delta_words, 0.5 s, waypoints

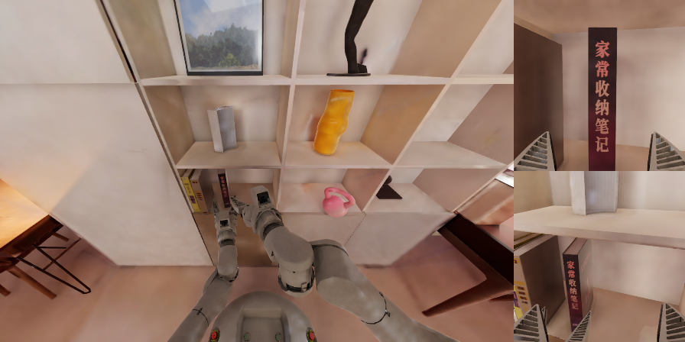R -41 419 413, -33 35 88, 93 0 36, 119. L -176 583 538, -21 -1 98, 98 0 21, 100. Base. Camera 717, 0 59 81, 100 0 0

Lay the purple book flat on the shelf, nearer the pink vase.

R close 1 L left 11 away 77 tipaway 0 close 24
